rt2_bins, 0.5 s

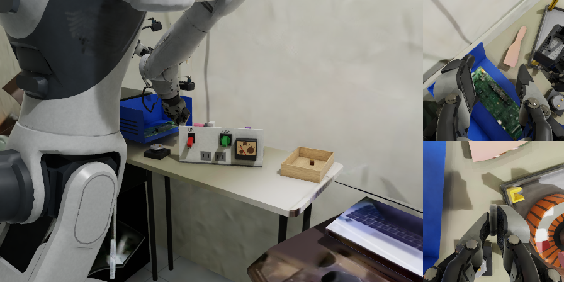R 398 76 84, 50 11 -86, 19 -98 -1, 7. L 454 207 273, 62 -54 -57, -66 -75 0, 43. Camera -517 -756 445, 75 58 -32, 61 -79 0

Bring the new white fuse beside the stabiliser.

0 135 142 96 125 139 121 255 128 128 128 128 128 128 161
